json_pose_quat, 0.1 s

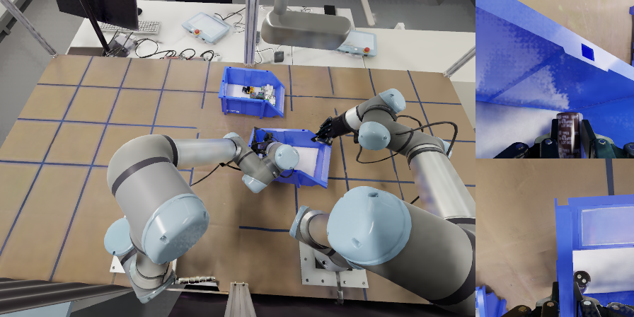R 423 -292 174, 7 45 -89, -96 27 6, 14. L 418 -89 87, 55 15 -82, 83 2 56, 25. Camera -39 10 948, 41 2 -91, 5 -100 1
{"right": {"position": [0.423, -0.292, 0.174], "rotation": [0.169, -0.580, 0.780, 0.165], "gripper": 0.014}, "left": {"position": [0.418, -0.089, 0.087], "rotation": [0.155, 0.652, 0.697, 0.254], "gripper": 0.025}}

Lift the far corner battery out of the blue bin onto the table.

{"right": {"gripper": 0.000}, "left": {"position": [0.400, -0.084, 0.170], "rotation": [0.112, 0.682, 0.688, 0.221], "gripper": 0.000}}
